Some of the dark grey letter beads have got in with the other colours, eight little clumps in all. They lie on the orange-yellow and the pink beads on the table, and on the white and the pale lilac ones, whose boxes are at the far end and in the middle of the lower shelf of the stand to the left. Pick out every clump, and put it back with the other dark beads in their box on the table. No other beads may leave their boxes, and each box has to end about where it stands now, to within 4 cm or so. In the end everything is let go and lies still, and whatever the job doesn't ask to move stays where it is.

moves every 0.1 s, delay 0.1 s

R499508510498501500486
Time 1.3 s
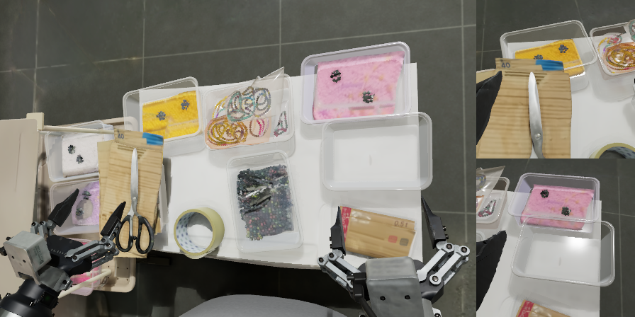C570 R502620244488559580599497516092e571579120 L399621245515559579599496485093e328581116

R498516520496502500486
R498524531488505499468e483533549
R497529536482507499475e490521580
R496522542481507498465
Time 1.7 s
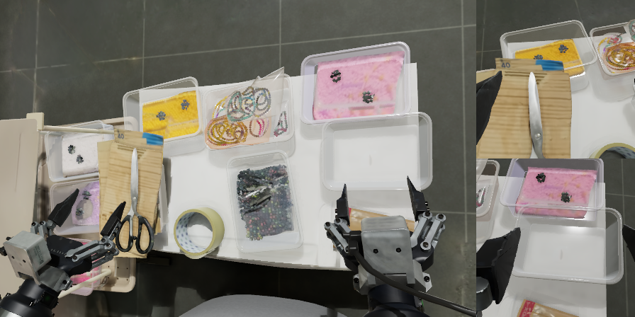C570 R501630253493572569599500510062e567586136 L399621245515559579599496485093e328581116

R499524539479507497476
R500523539479508496474e487482589
R501524539479508496484
R501527541480508497491
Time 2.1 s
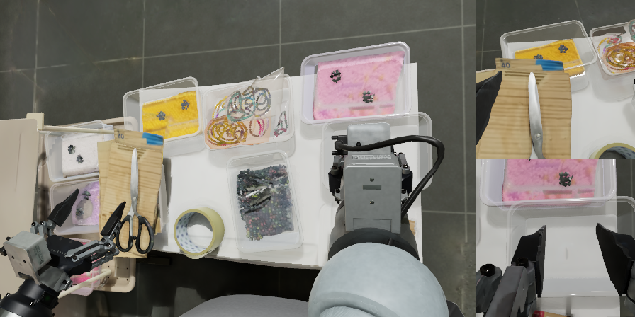C570 R499641266500591542600500500031e562582171 L399621245515559579599496485093e328581116

R502530541480509497500
R504529536486507497500e476469556
R506526532493504497500e481473540
R507524520496502498500
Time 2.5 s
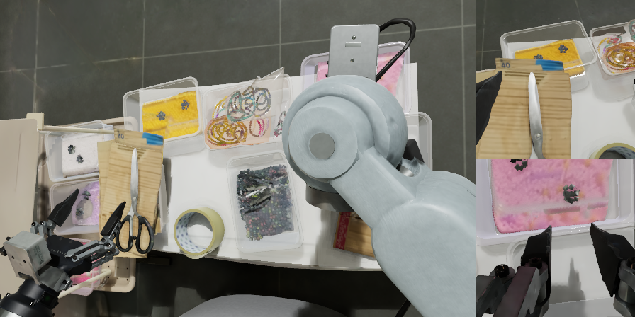C570 R498652280504597523600498492029e554574193 L399621245515559579599496485093e328581116

R504520513
R502512506e497494507
R501504502e501493504
R502499502
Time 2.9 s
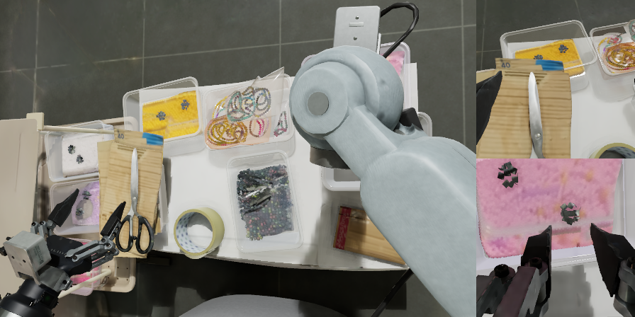C570 R498657283505598521600497492029e551571198 L399621245515559579599496485093e328581116

R502499501
hold
hold
R502510502
R502520503
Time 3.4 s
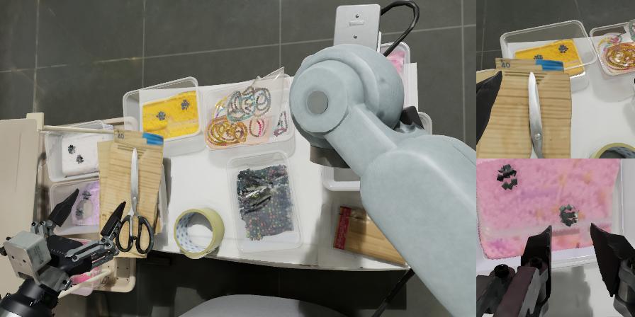C570 R499658284505598522600497491029e551570198 L399621245515559579599496485093e328581116

R502526500
R501525499e497492507
R501519500e499486510
R504512503
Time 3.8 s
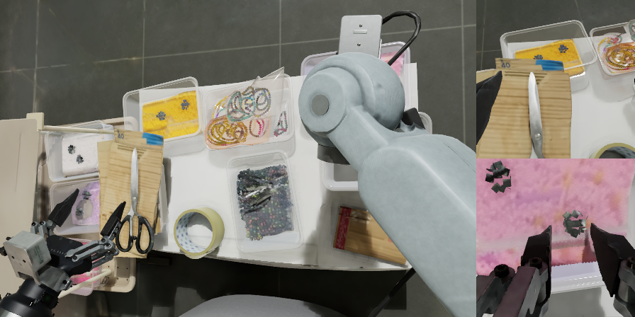C570 R499667284505598521600497491029e549570200 L399621245515559579599496485093e328581116

R502506502501500499471
R499503500501500500471
R498502498500500500481e501489506
R500502498499500500485e500489506
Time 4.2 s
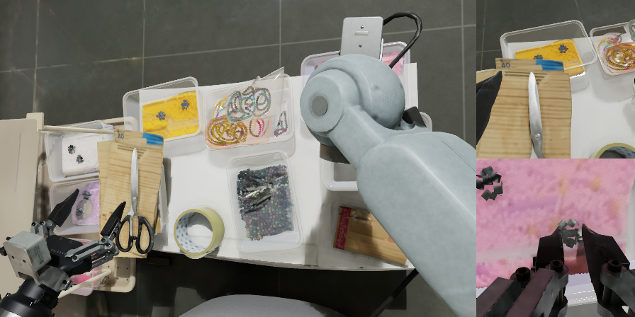C570 R499668285505597522599497490015e549568201 L399621245515559579599496485093e328581116

R501502498499499499485
R501502499500500499485
R500502499
R500502498
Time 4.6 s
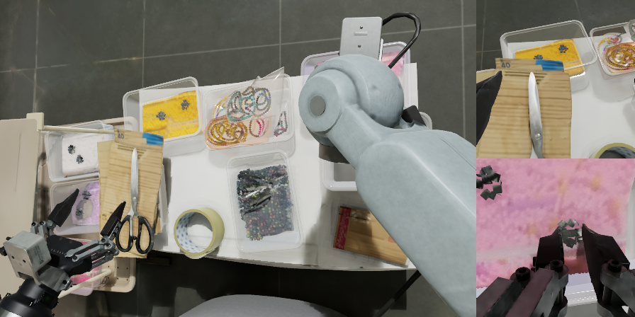C570 R500669285506597522599496491015e549566202 L399621245515559579599496485093e328581116

R500501498
hold
hold
hold
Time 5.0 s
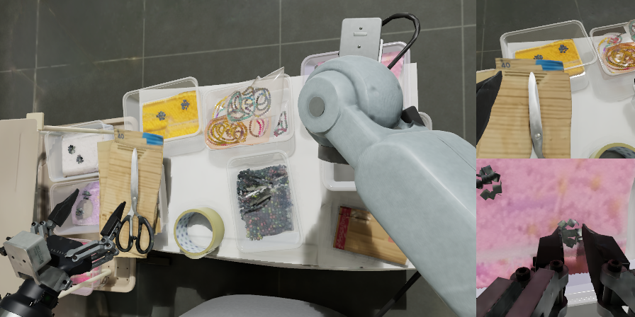C570 R500669285506597522599496491015e550566202 L399621245515559579599496485093e328581116

hold
R499491497
R498481496
R489466490501499500490
R480455485e513476502
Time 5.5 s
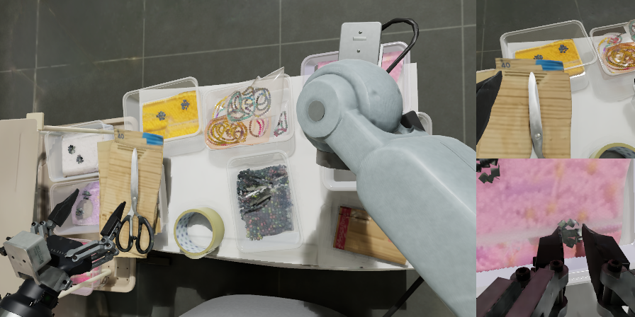C570 R499664281507598520599495490015e552564202 L399621245515559579599496485093e328581116

R464460473502497502490e509478503
R458469464502496501490
R451483455501496501490
R449489456502496501490
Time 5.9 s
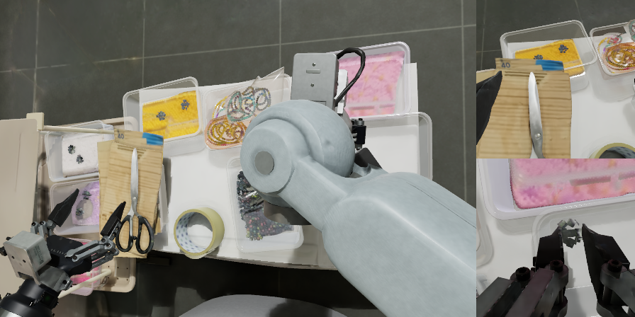C570 R484652267505598521600496492015e553559203 L399621245515559579599496485093e328581116

R448496453501496501490e484503511
R449499453500497501490e479502514
R452504458501497501490
R454508462501497501490
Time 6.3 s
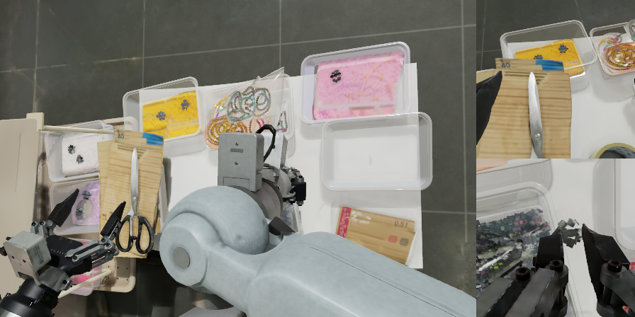C570 R464653249503597522600498495015e546562206 L399621245515559579599496485093e328581116

R467518472
R477522484e479503510
R490522496e486495509
R497517504
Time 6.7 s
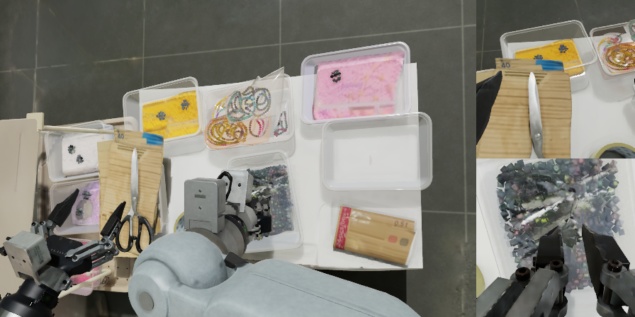C570 R454662239502598521600498498015e539566209 L399621245515559579599496485093e328581116

R500508508502500500514
R499502505502500500513
R498498504501500500511e496492506
R498498503501500500505e496491506
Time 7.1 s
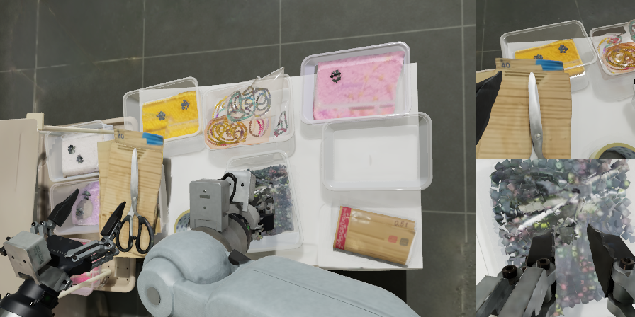C570 R454666239503598521600498498026e537565210 L399621245515559579599496485093e328581116

R498495507
R498496506
R498497503
R499499502
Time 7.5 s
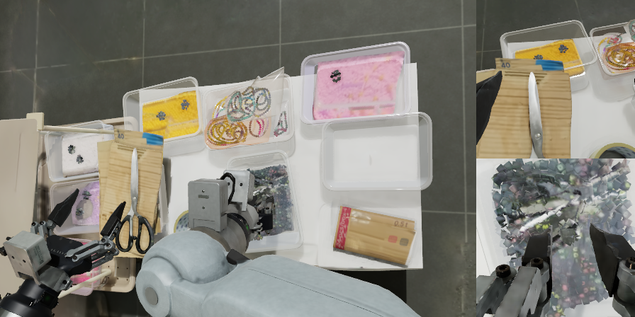C570 R454665240503597522600497498028e537564211 L399621245515559579599496485093e328581116

R499499502
hold
hold
hold
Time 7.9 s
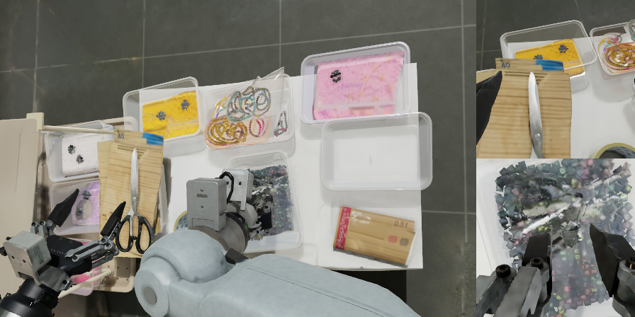C570 R454664241503597523600498498028e537562211 L399621245515559579599496485093e328581116

hold
R502486501
R503473502500501500500
R512467522
R521469539501501501500e518470502
R532478555502503501500e520472500
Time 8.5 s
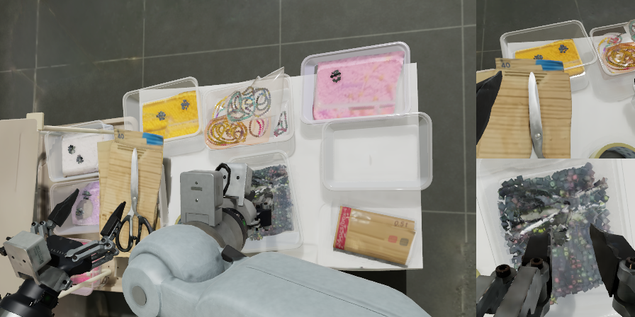C570 R458654247502598522600498497028e541557212 L399621245515559579599496485093e328581116

R535487560503502500500
R537496559502503500500
R535497560502503501500
R536500560502503500500
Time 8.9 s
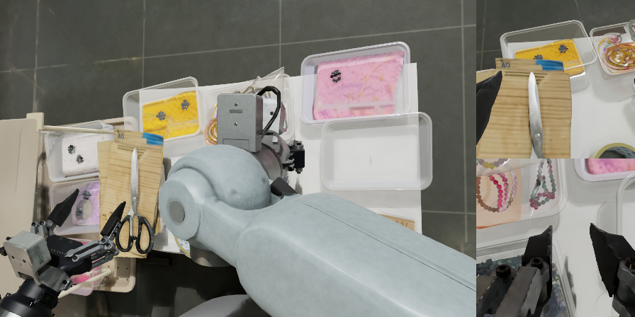C570 R472651270502597524600500495028e545550211 L399621245515559579599496485093e328581116

R536502560502503500500
R530506550
R525509541e492505503
R515514526
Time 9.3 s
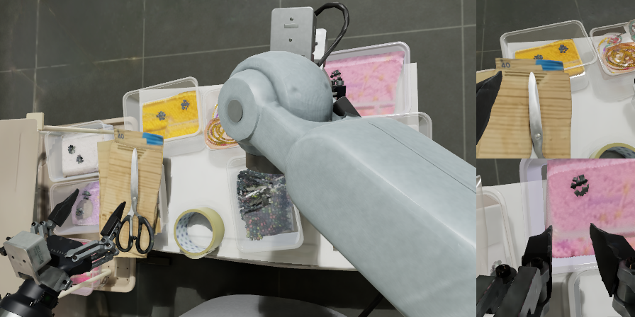C570 R484653290502596526600500494028e545550212 L399621245515559579599496485093e328581116

R509518515
R504513505
R503506500
R501502499
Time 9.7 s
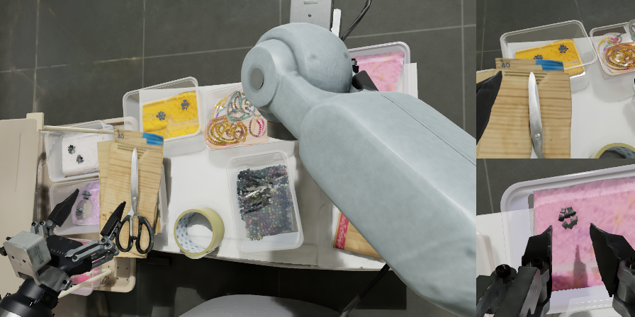C570 R486657294502596526600500492028e542552213 L399621245515559579599496485093e328581116

R500501498
R500501498
R500502498
R501501498
R500501499
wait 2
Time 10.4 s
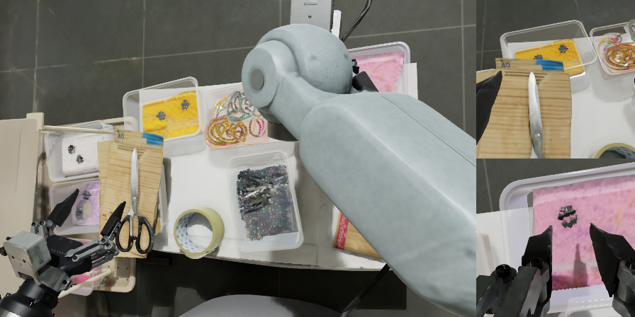C570 R486657293502597526600500493028e542552213 L399621245515559579599496485093e328581116

hold
R501510502
R501520503
R501524502
R501523503
R501517504
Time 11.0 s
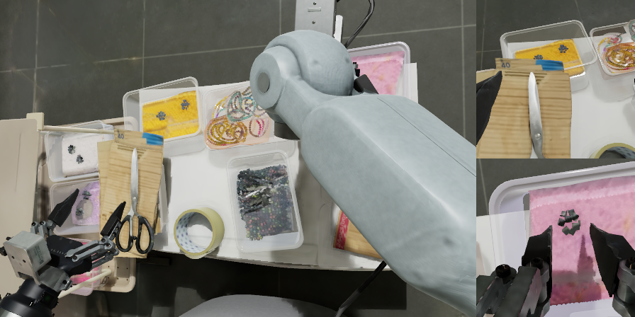C570 R486665295502597526600500493028e539555213 L399621245515559579599496485093e328581116

R501513502
R501507501501501500472e495495504
R500504500501501500472e496491505
R500501500500499499481
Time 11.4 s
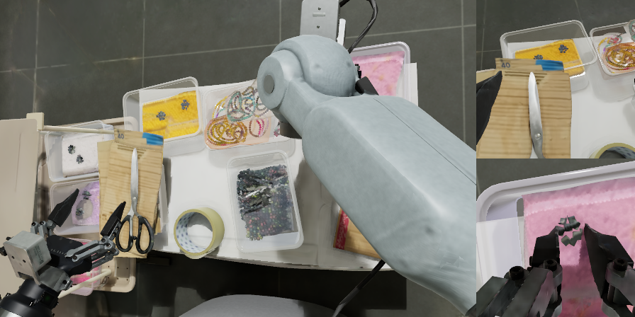C570 R486669295502596527600500492015e537556214 L399621245515559579599496485093e328581116

R499500500500499500486
R499500500500500500486
R500500500500500500486
hold
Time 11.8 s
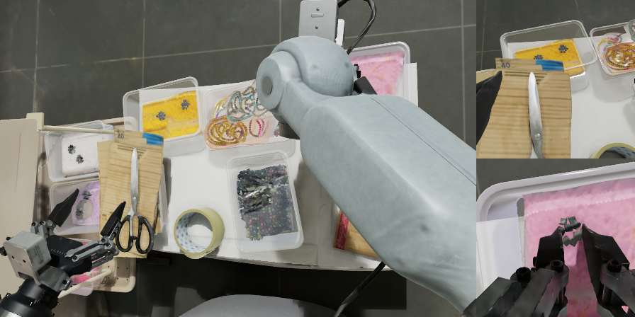C570 R486669296503596527600499492015e538554214 L399621245515559579599496485093e328581116

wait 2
R499491498
R499481496
R493467488
R486459480
R473464465500498501490
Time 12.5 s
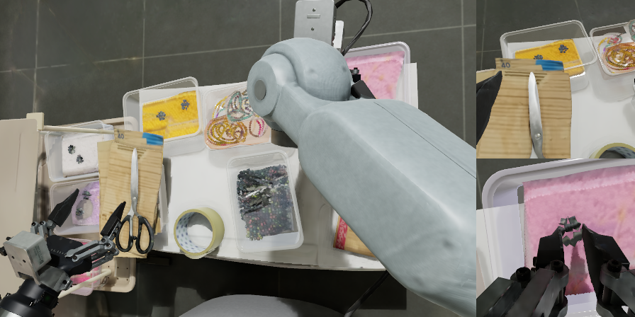C570 R485659290504597526600498491015e541550214 L399621245515559579599496485093e328581116

R466472454500497501490
R461484446499496501490
R461490445499496501490
R461496444500497501490
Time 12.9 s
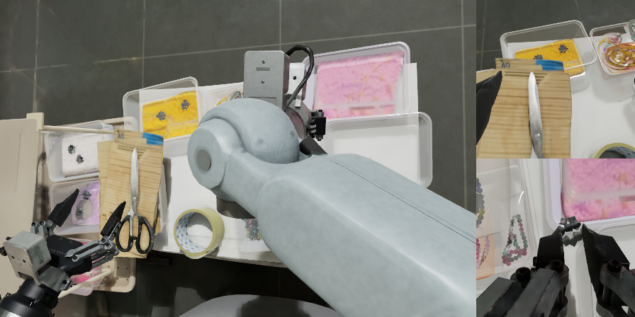C570 R472651271503597525600498494015e544548213 L399621245515559579599496485093e328581116

R460501443499497501490e491517500
R462509445499497500490e486520502
R465513451499498501490
R475519466
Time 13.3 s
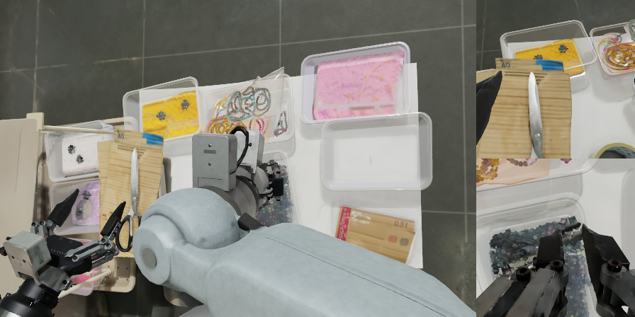C570 R457654250502597525600499496015e540554213 L399621245515559579599496485093e328581116

R485524479
R493523492
R497521498
R500512502500500500514e495498503
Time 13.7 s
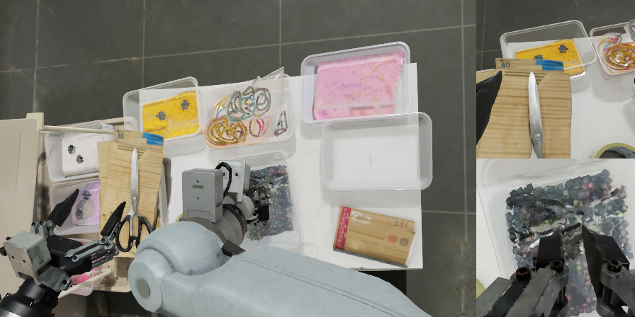C570 R453663245502597524600499497015e536558214 L399621245515559579599496485093e328581116

R500505501500500500514e496494504
R500499504501500500511
R500498503
R500499502
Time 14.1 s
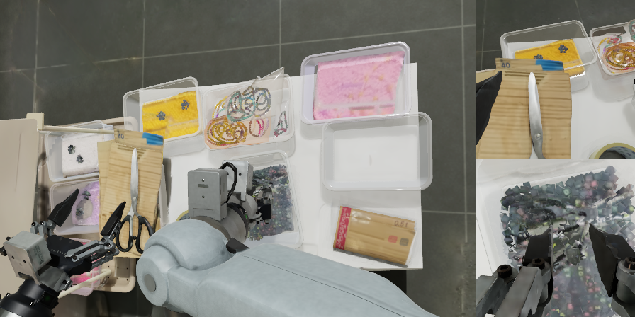C570 R453665244502597524600499498027e535558214 L399621245515559579599496485093e328581116

R499499503
R499499502
R500499502
hold
hold
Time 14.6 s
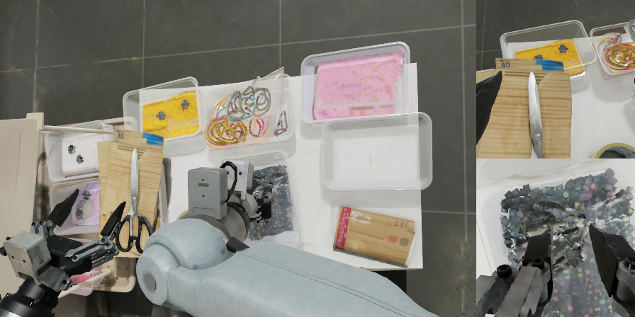C570 R453665245502597524600499497027e535556214 L399621245515559579599496485093e330583119

hold
R500485499 L502507510498499500486
R500470497 L504515520496499500486
R505452498505500500540 L506524532489497500466e515532553
R512444497508500500540 L507530538482494500473e507522583
R529446498511500500540 L507526543480494501462
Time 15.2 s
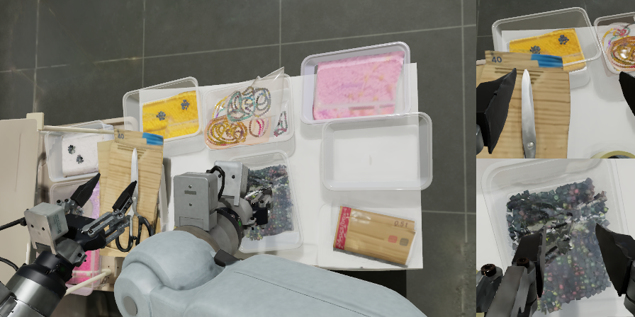C570 R457648244503595530600498496056e542550213 L403630255512571569599493491061e334589136

R542452502514500500537 L505526542478494502474
R556465502515500500525e550468473 L504527541478493502477e510482594
R560474502516500500514e552472465 L503528541478493502487
R565481503516501498500 L502531542478493502493
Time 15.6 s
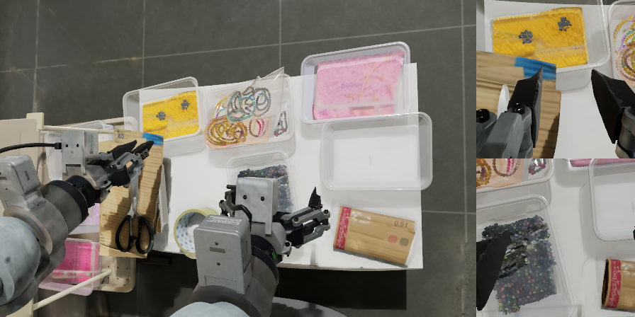C570 R477631248503585552600499495091e559539202 L407641269506590542600493501030e339585173

R564486503516501499500 L502534543479493502500e527464577
R565491504515501499500 L497531537486494502500e521466557
R568494504514502499500 L494528531493496503500
R562496504511502500500e537500432 L496526518496498502500
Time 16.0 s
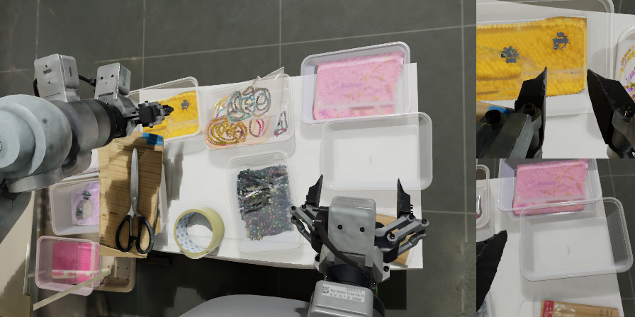C570 R503625252505570572600499494091e577534180 L409653284502597523600496509028e348576196

R558499503508502500500e528500435 L499522511e507489514
R546500503506502499500 L496512505e498485510
R538502502504502499500 L496504502
R519503500 L498500501
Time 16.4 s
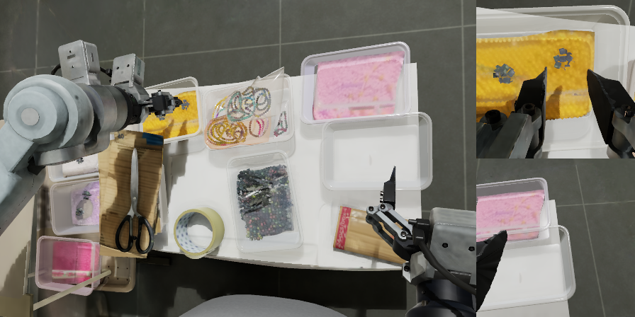C570 R521623254506561579600499493091e586533160 L410659287501598522600497509028e351573201

R509504498 Le498495502
R500503498 Le498495502
R500502498
R500502498
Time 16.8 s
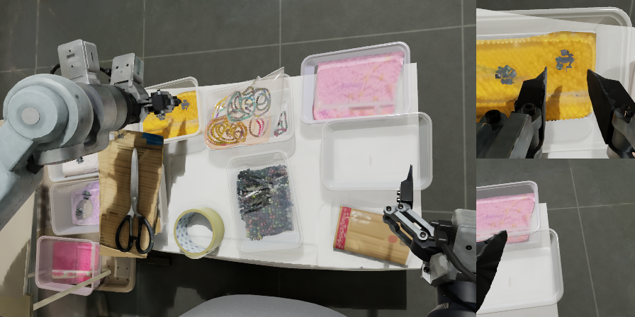C570 R524624254507561579600499492091e587533156 L410659287501598522600497509028e351571201

R500503498
R500502498
hold
hold
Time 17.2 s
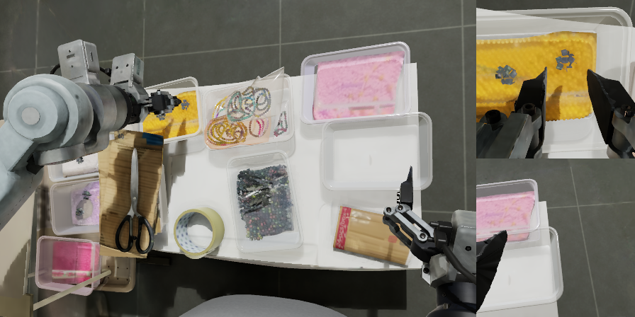C570 R524624254507562579600499492091e587533156 L410659287501598522599497509028e351571202

hold
L500510501
L500520502
L500525501
L501524501e504492508
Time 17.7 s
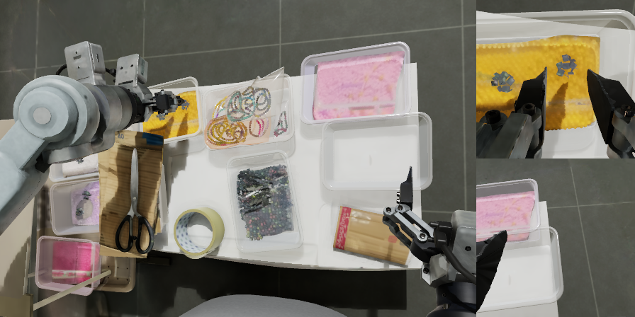C570 R524624254507562579600499492091e587533156 L410664288501598522599496509028e352572202

L500518502e502487510
L497512503
L499506501500500500472
L501503500500500500472
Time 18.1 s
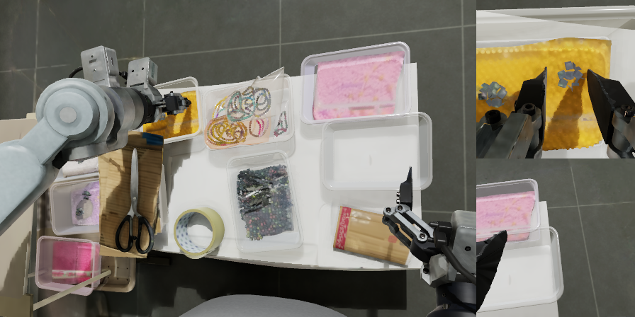C570 R524624254507562579600499492091e587533156 L410670288501598522599496510019e353569205

L501502499500500500481e499490505
L501502499500500500488e499490505
L500501499500501500488
L500501499500500500488
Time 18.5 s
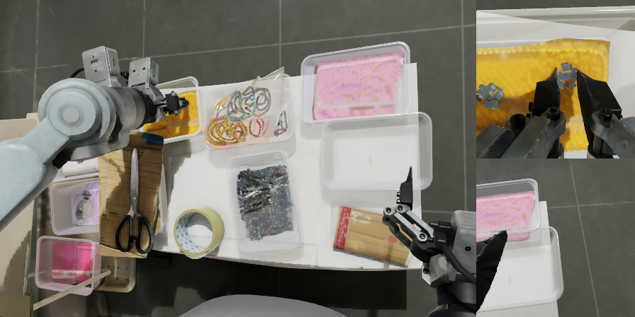C570 R524624254507562578600499492091e587533156 L410670289502598522599496510013e353567206

hold
hold
hold
hold
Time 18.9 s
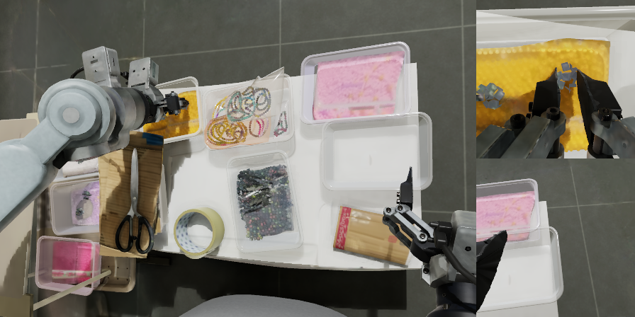C570 R524624254507562578600499492091e587533156 L410670289502598522599496510013e353568205

hold
hold
L500491497
L500481496
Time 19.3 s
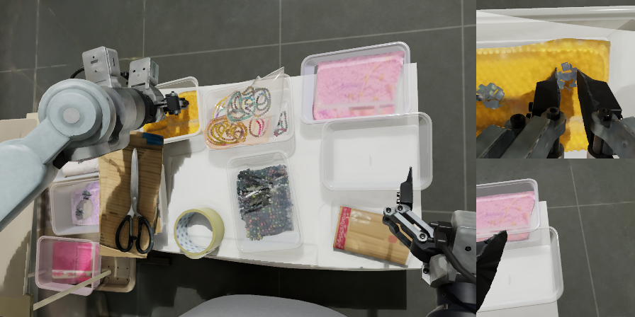C570 R524624254507562578600499492091e587533156 L410670287502598521599496510013e352566205

L506464493500501501490
L513452489e487475503
L528453477e489476503
L534460466501502501490
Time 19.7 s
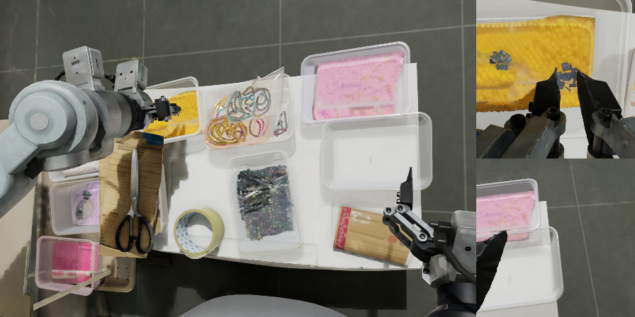C570 R524624254507562578600499492091e587533156 L412655281500598521599498512013e349561206

L544474455500504501490
L547481455500503501490
L550489452
L550494452499503500490e520497515
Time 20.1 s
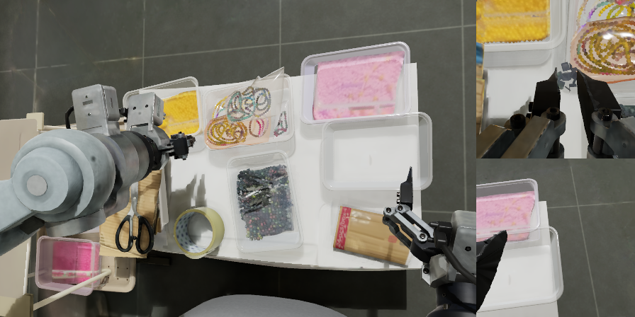C570 R524624254507562578600499492091e587533156 L429647262498598520600500510013e351559208

L548501452e525495518
L546504456500502502490
L542515459
L539524464
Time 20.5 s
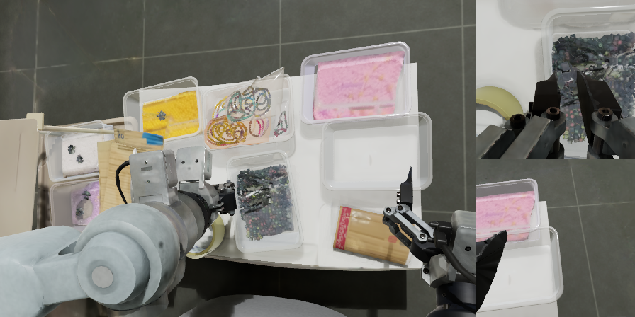C570 R524624254507562578600499492091e587533156 L448650243497598519600501507013e361561213

L522529479e524503509
L513530491e518496509
L502524504
L501519504
